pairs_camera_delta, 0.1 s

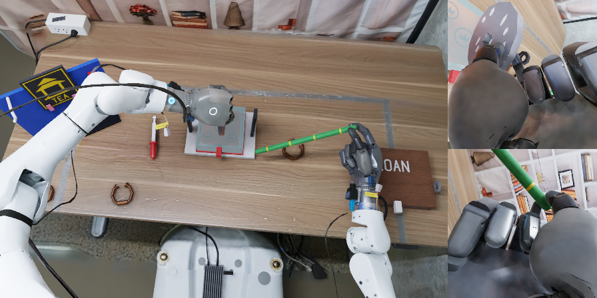R 331 -54 894, -62 -77 -16, -34 44 -83, 11, tips -55 -154 228, -55 -174 228, -28 -136 138, -7 -141 132, 7 -153 121. L -8 -111 961, 17 -33 93, 98 -1 -18, 11, tips -60 156 217, -60 177 218, -32 148 126, -15 158 120, 5 161 111. Camera 1036, 0 -39 -92

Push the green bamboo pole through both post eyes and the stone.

R: position x=+26 y=-7 z=+31 rotation rx=-7.4 ry=-10.0 rz=+7.0 grip=-11 thumb thumb_x=+0 thumb_y=+0 thumb_z=+0 index index_x=+0 index_y=+0 index_z=+0 | L: position x=+0 y=+0 z=+0 grip=-11 index index_x=+0 index_y=+0 index_z=+0
